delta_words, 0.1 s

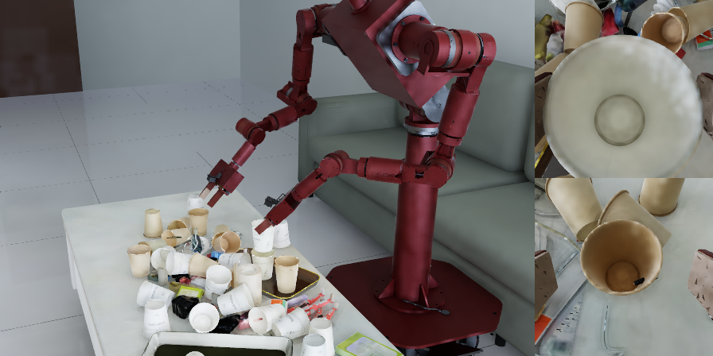R -210 829 2054, -62 72 -29, -43 0 90, 74. L -9 778 1728, -65 72 24, 34 -2 94, 71. Camera 955, 0 34 94, 100 0 0

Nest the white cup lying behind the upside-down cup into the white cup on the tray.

R down 1 away 2 tipaway 0 L right 1 down 8 near 2 tipaway 0 close 1
